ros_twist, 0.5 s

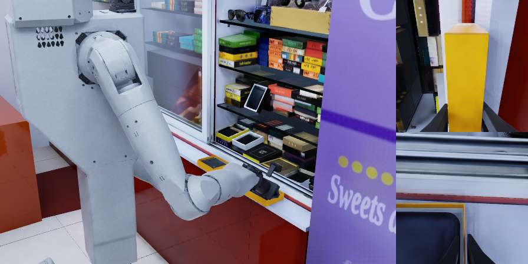R 641 -138 34, 76 14 -63, 18 -98 0, 8. L 552 80 17, 99 16 0, 0 -1 -100, 28. Base. Camera -343 -1431 883, 42 84 -34, 90 -44 0

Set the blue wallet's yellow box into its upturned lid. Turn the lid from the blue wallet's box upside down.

right_twist: {linear: {x: 0.000, y: 0.000, z: -0.004}, angular: {x: 0.00, y: 0.00, z: 0.00}}
right_gripper: {position: 0.008}
left_twist: {linear: {x: 0.000, y: 0.001, z: 0.000}, angular: {x: 0.01, y: 0.00, z: 0.00}}
left_gripper: {position: 0.023}
cmd_vel: {linear: {x: 0.000, y: 0.000}, angular: {z: 0.000}}
